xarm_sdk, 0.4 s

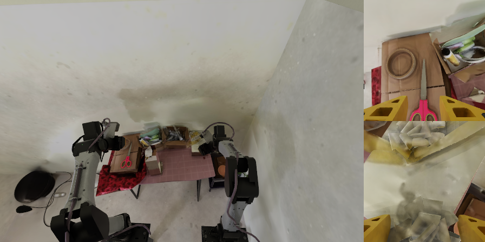R 444 -164 67, 43 35 -83, 57 -82 -4, 62. L 355 303 245, 68 -8 -73, -4 -100 7, 28. Camera -78 -51 879, 67 4 -74, 4 -100 -2
right.set_servo_cartesian([443.6, -163.7, 67.3, -177.0, -33.8, 33.5])
right.set_gripper_position(564)
left.set_servo_cartesian([354.6, 302.9, 244.9, 174.9, -42.6, 1.0])
left.set_gripper_position(255)

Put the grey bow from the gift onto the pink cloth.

right.set_servo_cartesian([442.3, -170.1, 63.2, -177.5, -33.5, 34.7])
right.set_gripper_position(565)
left.set_servo_cartesian([356.7, 303.6, 232.7, 174.5, -40.1, 1.9])
